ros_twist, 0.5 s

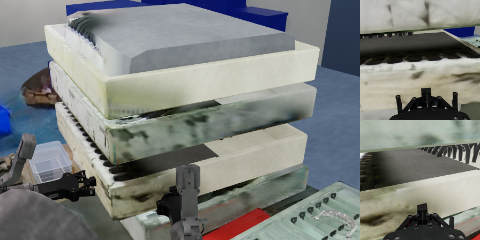R 558 -2 180, 76 65 0, 65 -76 0, 0. L 501 180 178, 83 -55 -1, -55 -83 0, 0. Camera -90 -397 703, 79 46 -42, 51 -86 1

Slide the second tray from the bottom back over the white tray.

right_twist: {linear: {x: 0.010, y: -0.003, z: 0.001}, angular: {x: 0.00, y: 0.01, z: 0.01}}
right_gripper: {position: 0.000}
left_twist: {linear: {x: 0.009, y: -0.005, z: 0.001}, angular: {x: 0.01, y: 0.01, z: 0.02}}
left_gripper: {position: 0.000}
